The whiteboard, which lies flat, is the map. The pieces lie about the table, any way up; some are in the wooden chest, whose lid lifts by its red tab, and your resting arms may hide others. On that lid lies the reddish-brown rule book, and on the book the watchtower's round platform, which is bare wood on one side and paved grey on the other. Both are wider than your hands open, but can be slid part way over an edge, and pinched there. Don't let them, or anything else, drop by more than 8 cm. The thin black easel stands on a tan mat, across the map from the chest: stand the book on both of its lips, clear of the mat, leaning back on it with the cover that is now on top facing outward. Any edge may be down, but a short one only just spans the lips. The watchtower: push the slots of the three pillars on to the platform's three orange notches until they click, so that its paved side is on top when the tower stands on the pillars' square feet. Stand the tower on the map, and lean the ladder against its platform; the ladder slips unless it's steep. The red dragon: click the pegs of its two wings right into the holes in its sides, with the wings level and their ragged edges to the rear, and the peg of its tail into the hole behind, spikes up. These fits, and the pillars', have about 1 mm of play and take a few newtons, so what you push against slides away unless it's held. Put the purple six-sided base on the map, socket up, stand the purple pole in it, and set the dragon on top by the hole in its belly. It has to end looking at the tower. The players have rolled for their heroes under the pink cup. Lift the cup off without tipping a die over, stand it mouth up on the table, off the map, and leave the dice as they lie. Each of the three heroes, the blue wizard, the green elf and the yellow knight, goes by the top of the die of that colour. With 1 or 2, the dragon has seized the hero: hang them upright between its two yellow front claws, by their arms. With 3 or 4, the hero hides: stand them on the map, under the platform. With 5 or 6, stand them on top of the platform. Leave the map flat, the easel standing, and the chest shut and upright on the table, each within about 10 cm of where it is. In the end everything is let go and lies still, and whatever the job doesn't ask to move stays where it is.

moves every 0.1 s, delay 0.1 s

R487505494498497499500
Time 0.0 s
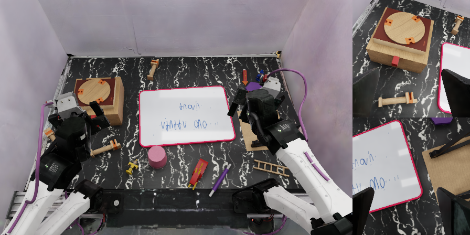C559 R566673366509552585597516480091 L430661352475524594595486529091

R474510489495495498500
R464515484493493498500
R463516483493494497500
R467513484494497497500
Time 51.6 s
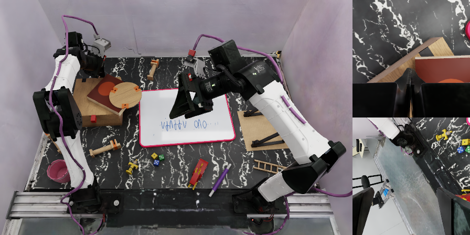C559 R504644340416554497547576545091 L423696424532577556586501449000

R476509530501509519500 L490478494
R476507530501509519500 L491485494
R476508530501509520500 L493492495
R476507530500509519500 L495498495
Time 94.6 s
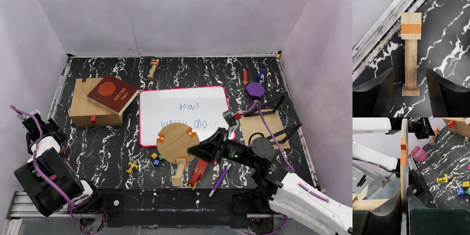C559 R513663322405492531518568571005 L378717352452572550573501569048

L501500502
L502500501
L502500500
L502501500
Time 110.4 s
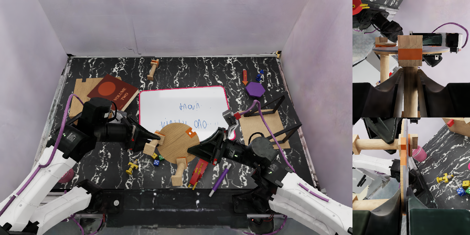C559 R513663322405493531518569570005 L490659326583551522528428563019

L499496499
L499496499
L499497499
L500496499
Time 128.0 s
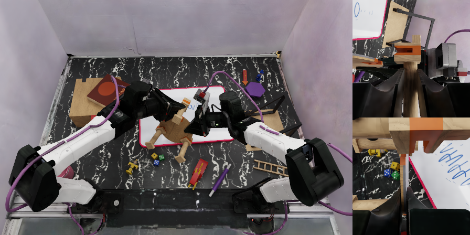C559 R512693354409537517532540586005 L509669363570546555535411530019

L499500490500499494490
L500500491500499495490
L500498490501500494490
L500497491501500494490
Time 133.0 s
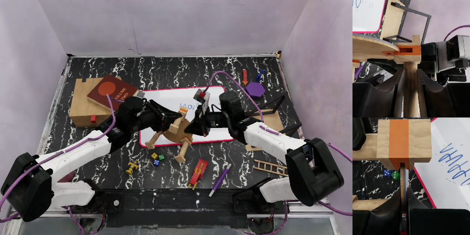C559 R512693354409537517532540586005 L507676358573539557524408532019

L498512496
L498513495
L498515495498501502490
L497516494498501503490
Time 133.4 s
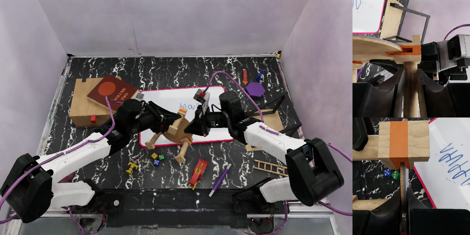C559 R512693354409537517532540586005 L506676357573536557522407530019

L497516494497501503490
L498516494496501504490
L499513496496501504490
L500509497496501504490
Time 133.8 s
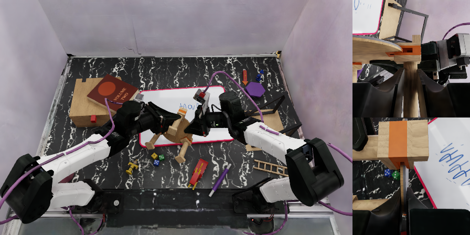C559 R512693353409537517532540586005 L506677357574535558521407529019

L500510497496501504490
L500510497496501504490
L500509497496501504490
L500510497496501504490
L500509497496501504490
L500509497496501504490
L500509497496501504490
L500509497496501504490
L500509497497501503490
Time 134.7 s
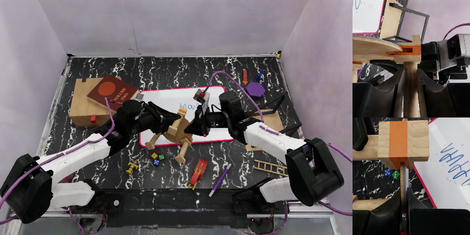C559 R512693353409537517532540586005 L506676357573536558522407530019

L500509498498501503490
L499509498498501502490
L499508498
R500499502 L499507499
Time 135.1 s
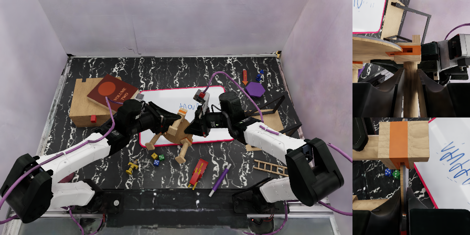C559 R512693353409537516532541586005 L506677357573537557523408531019

R500498502 L499507498
R499498502 L499506498
R499498502 L499506499
R499498502 L499506499
R499498502 L499506499
R499498502 L499504499
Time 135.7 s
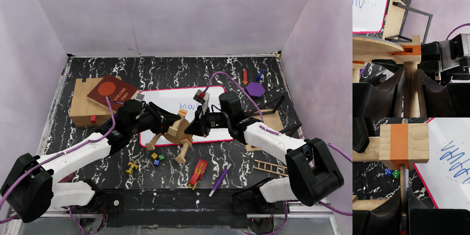C559 R512693353409538517532540586005 L506678357573539556525408532019

L500498500
R499498500 L501496500
R499498500 L501496500
R499498500 L501496500
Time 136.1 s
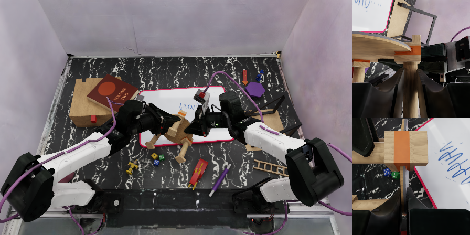C559 R512693353409538517533540586005 L505680357572541555526409533019

L500496501
R499498500 L500496501
L500496501
L501496500
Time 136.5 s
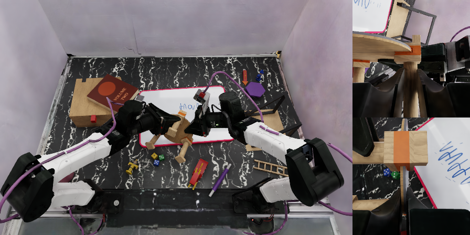C559 R512693354409538517533540586005 L505680357573540556526409533019

L501496500
L500497500
L500497500
L500498500
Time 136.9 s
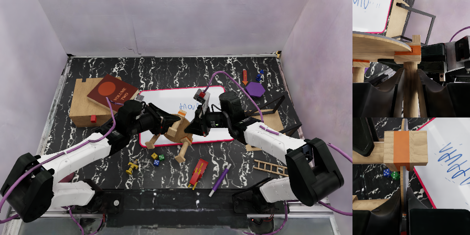C559 R512693354409537517533539586005 L505679357573540556525409532019

L501498500
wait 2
L501498501500500500514
L501499500500500500512
L501499500500500500511
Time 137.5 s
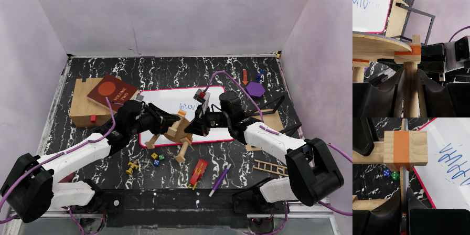C559 R512693354409536518532539586005 L505679357573540556525409533025

R501503497 L501497502
R501504496 L501497502
R501504496 L501497502
R501504496 L501497502501500499512
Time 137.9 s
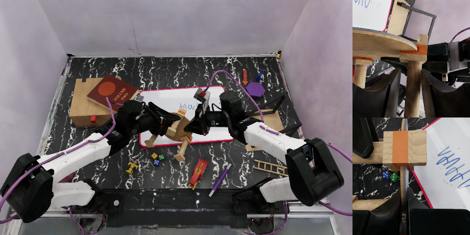C559 R512692355408536518532538587005 L505680356573540556525409533031

R501504496 L501497502501500499512
R501504496 L501497502501500499509
R501503497 L501497502
R501503497 L501496501
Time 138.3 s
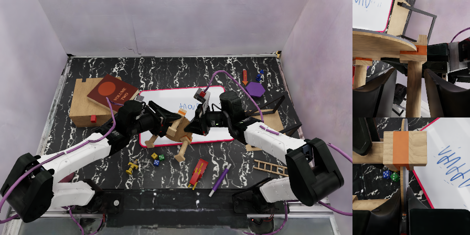C559 R512692354408536518532539586005 L505680356573541555526409533042

R500502498 L501496501
L489491497
L478487492
R502496505507503497496 L467484488
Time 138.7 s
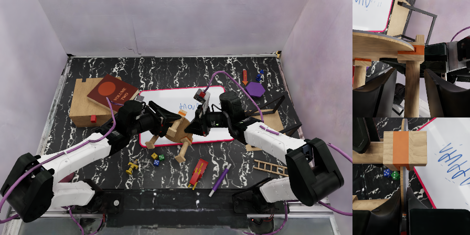C559 R512693354409537517532540586005 L505679356573540555525409533042

R504491510514506493496 L458486486
R506489513518508491496 L454498488499500503500
R506487516520509491496 L452509489498502505500
R507488518519509490496 L451516490496503506500
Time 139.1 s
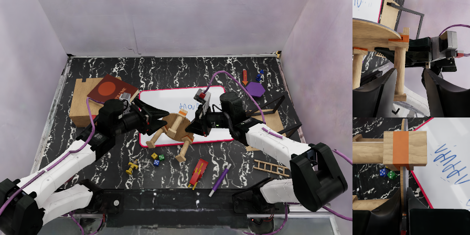C559 R513691354411539522536531588005 L493670354573534559520407530042

R506493518515508492496 L463517489496504506500
R507491520518510490496 L481514487497505504500
R508488522521511489496 L495513486498506503500
R509484524526513487496 L499511489498505503500
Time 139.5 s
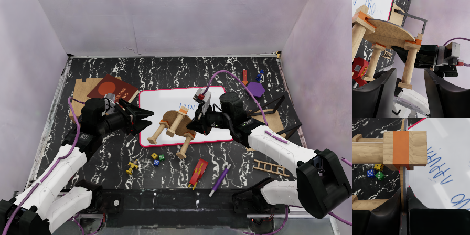C559 R514690357415542532542517589005 L482672354572537559521408532042

R511481527528514487496 L499510493498503503500
R513481530529515486496 L498508495499502503500
R514482531529516486496 L498507496500502502500
R515484531528517484496 L498505497
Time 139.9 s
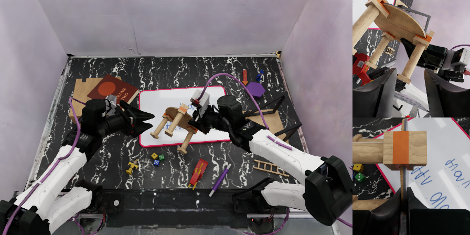C559 R516687360423543547549493587005 L483673353573538557523408532042

R515483531528517484496 L499504497
R516482532528518483496 L498502499
R516480533528519484496
R516480534529520484496
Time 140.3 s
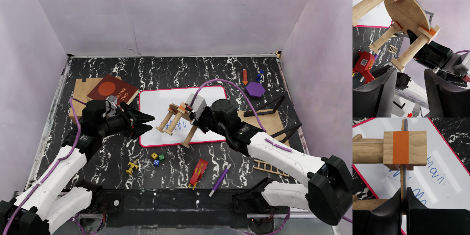C559 R518687364434544561552469579005 L482674351574539555525408531042

R516481534528520484496
R517484534528520484496
R518486532528521484496
R519486531526522483496
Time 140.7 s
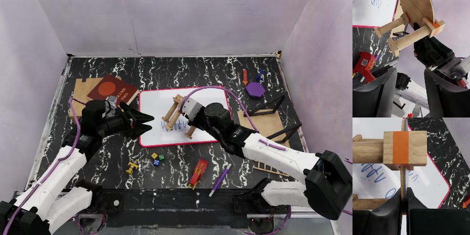C559 R520685370448539576553445565005 L482674351573539556525408532042

R521489529524523482496
R523493527521525481496
R525492527520526481496
R524489525520526481496
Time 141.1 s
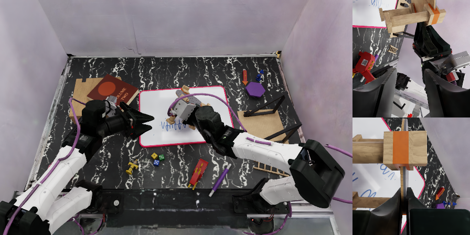C559 R522686377465533588548426547005 L482674352573539556525408532042

R523485525521526482496
R521481524522526483496
R520481522522526484496
R521484521519527484496
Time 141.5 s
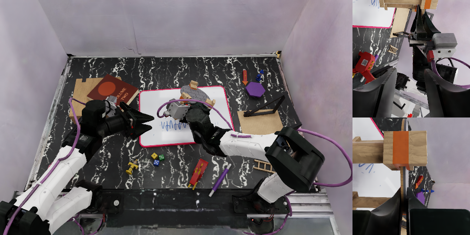C559 R526689384488525596535410527005 L482674352573539556525408532042

R522487520516528484496
R523491519513530484496
R525495517511531484496
R526499513509530485496
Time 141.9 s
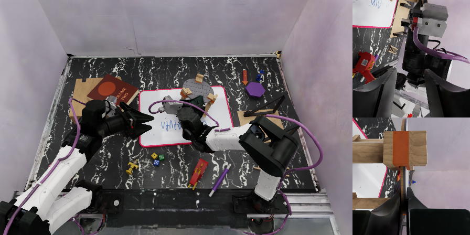C559 R527690391508515599522403513005 L482674352573539556525408532042

R527501510507529486496
R527500506506527488496
R523497502506521492496
R521497499505519493496
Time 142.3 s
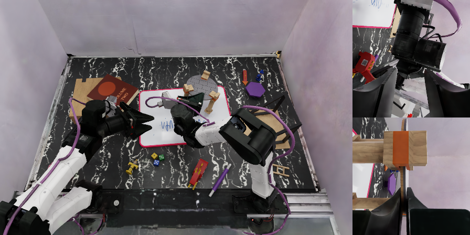C559 R530692395524509597512401506005 L482674352573539556525408532042

R519499498504517494496
R518501500503518494496
R517504501502518493496
R518506500502518492496
